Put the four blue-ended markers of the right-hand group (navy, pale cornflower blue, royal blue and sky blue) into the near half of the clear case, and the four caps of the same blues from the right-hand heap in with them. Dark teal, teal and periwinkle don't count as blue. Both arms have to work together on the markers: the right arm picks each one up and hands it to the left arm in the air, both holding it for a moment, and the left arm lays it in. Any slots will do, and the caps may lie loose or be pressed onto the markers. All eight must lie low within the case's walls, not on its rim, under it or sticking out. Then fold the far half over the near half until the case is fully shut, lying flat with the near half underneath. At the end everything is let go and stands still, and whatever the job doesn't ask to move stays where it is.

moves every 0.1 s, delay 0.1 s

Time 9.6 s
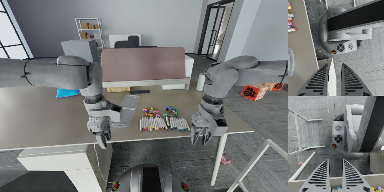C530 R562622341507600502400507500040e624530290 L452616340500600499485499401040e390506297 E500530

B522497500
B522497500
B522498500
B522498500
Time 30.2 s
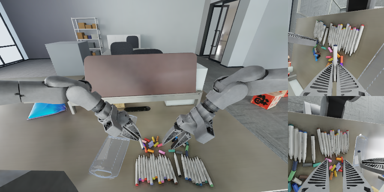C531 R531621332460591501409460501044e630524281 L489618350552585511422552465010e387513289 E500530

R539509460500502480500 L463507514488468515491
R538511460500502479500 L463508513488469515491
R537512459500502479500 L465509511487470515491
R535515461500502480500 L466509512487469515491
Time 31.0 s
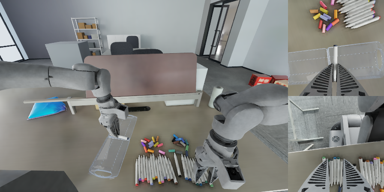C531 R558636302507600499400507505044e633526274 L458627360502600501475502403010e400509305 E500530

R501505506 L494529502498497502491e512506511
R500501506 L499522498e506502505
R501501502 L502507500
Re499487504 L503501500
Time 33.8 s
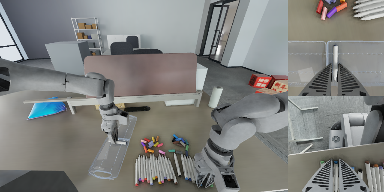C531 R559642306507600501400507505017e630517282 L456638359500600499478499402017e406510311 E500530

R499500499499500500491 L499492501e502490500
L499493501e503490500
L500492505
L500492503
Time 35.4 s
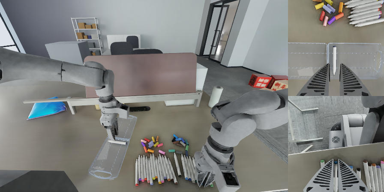C531 R557637305507600500400507506010e631516280 L460625358503600501472502404032e403503306 E500530

R473466518502499511500 L531482497513530485500
R461474525502498522500e510502474 L532483496513530484500
R453479530501499527500e507505480 L533485494513531484500
R450480535502499526500 L534486493513530485500
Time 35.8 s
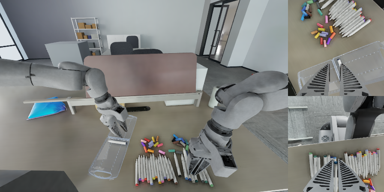C531 R541625314480598500402480503010e632515277 L474619357528595513436528428032e392504295 E500530

R449484535502499526500 L534488492512530485500
R448488531501499526500 L534490492512531485500
R451492526500498525500 L534491491512531485500
R453495523499498524500 L534491491512531485500
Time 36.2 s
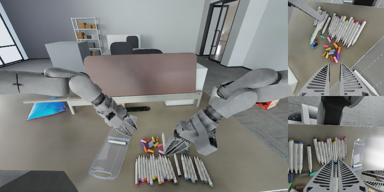C531 R517617329443582503418443500010e631517280 L489614355554584511422554468032e390507292 E500530

R469504512498499513500 L534492489512531485500
R484513502 L535493487512531486500
R492508501 L529505490506518492500
R497503501 L522517493500505498500
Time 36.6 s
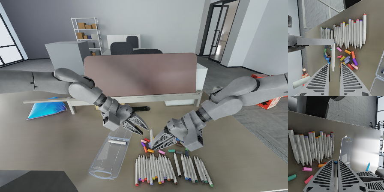C531 R507618332434575501425434500010e628519287 L503611352570571500429570507032e394510299 E500530

L517518498
R500500502 L515515500
R500500502 L510510499
R500500502 L505506500
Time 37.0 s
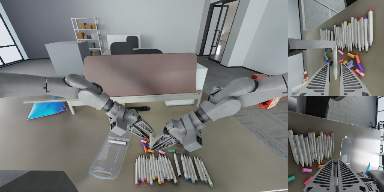C531 R507619332434575501425434500010e627520288 L508617351570571499429570507032e397513303 E500530

L502503501500500500468
L501502501500500500468
L500501501500500500488
L500501501500500500490
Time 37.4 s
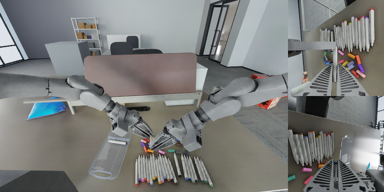C531 R507619332434575502425434500010e627520288 L509617351570571499429570507011e398513304 E500530

L500501500500500500490
L500501500500501500490
hold
hold
hold
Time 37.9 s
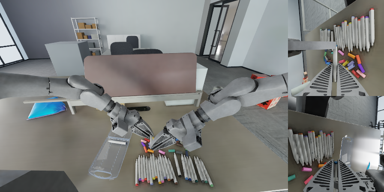C531 R507619333434575502425434500010e628520288 L509618352570571499429570507011e398513304 E500530

hold
R500500499500500500535
R500500499500500500535
R500500500500500500520
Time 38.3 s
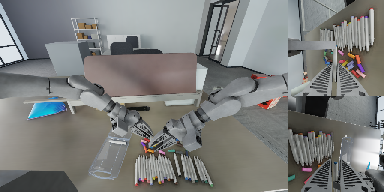C531 R507618332434575502425434500034e628520288 L509618352570571499429570507011e398513304 E500530

hold
hold
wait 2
R511494498 L488493500
R523489495 L476487500
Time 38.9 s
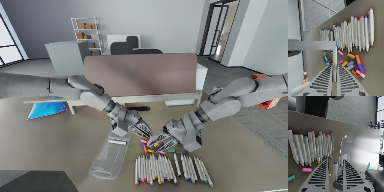C531 R509618332434575501425434501044e628519286 L507617351570571498429570507011e397513302 E500530

R532496488501501489500 L467492504495486507490
R537505481500502478500 L463500505490473513490
R535506479500502474500 L462503505489468515490
R537510479501502472500 L462503506488467515490
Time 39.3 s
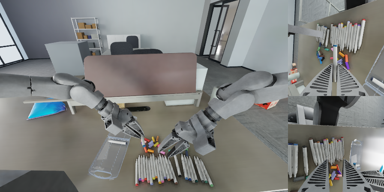C531 R524620323456590501410456504044e630515281 L493617351557582508421557477011e391509294 E500530

R537514476501502472500 L461505504488468514490
R537516474500502472500 L461507503488468515490
R535520474499501473500 L461509501487468515490
R532522476499501475500 L462510500487469515490
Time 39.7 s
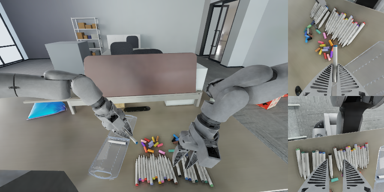C531 R540627314494600501400494508044e626508289 L476620353533594513433533433011e389506291 E500530

R521528482499500486500 L463511500487469515490
R509532489499499496500 L465511500487469516490
R503521495 L466514500488471515490
R501509499 L469516498488473514490
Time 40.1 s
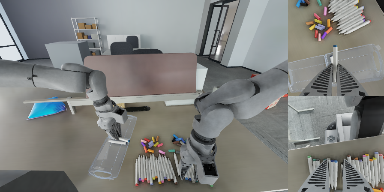C531 R546637308506600500401506508044e620507298 L461625353508600505465507407011e396504300 E500530

R500503502 L479524497492484508490
R500501502 L490532497497495503490
R500501502 L495524495
R500501502 L498512495
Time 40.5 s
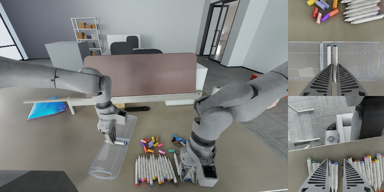C531 R546637308506600500401506508044e620508298 L456633353500600499479499402011e402506307 E500530

L499505498
L499503498
L499501499
hold
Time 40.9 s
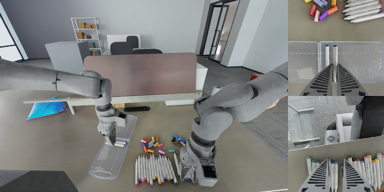C531 R546638309506600500400506508044e620509299 L455635352500600499479499402011e402507307 E500530

L499501498
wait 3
R499502497501500500474 L499502498
R498504494500501500474 L499504497
R498504492499501500490 L499504498
R498505495 L499506499
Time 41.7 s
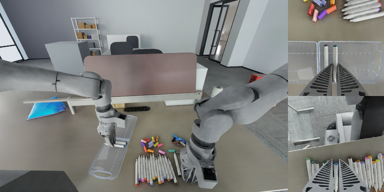C531 R546639308507600501401507509016e619509299 L455636352500600499478499402011e402508307 E500530

R498506497 L499507500
R499506499 L499506500
R500506500 L500504500
R500505504 L500503500501501500514
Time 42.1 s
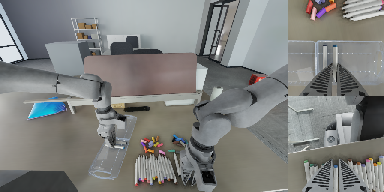C531 R545641307506600500401506509017e619511300 L455638351500600498479499402011e402509308 E500530

R501503507 L500503500501500500506
R500500508 L501501499
R499499508 L500499500
R499499504 L500496500
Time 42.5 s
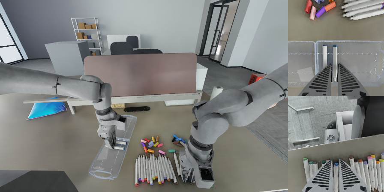C531 R546642310507600501401507509017e618511301 L455639351500600499478499402017e402509308 E500530

R499499501 L500493500
R498499499500499500491 L500491500
R498498499500499500491 L500492500
R498498499 L500493499
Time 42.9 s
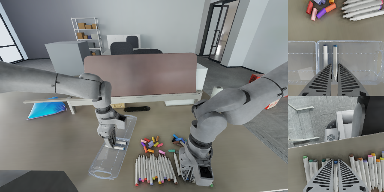C531 R546643311507600501401507509011e618511301 L455636352500600500478500402017e402508307 E500530

R499499499 L500493499
L501492499
L501493499
L500495499
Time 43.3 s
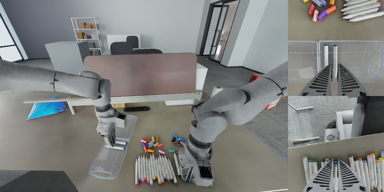C531 R545642311507600501401507508011e618511301 L455634352500600500478500402017e402507307 E500530

L500497499
hold
hold
hold
hold
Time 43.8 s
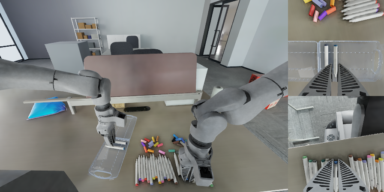C531 R545642311507600501401507508011e618511301 L455634352500600500478500402017e402506306 E500530

hold
R500494500 L505485500499500500517
R500488500 L510469500500500500517
R495474504 L521470503506513494509
